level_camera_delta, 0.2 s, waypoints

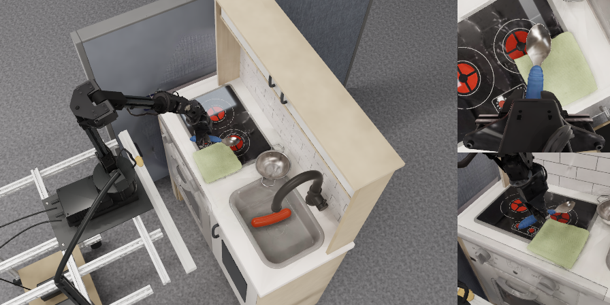R -61 1196 743, 28 96 2, -1 2 -100, 22. Camera 1336, 0 87 50, 100 0 0

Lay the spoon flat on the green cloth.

R503514476500513501478
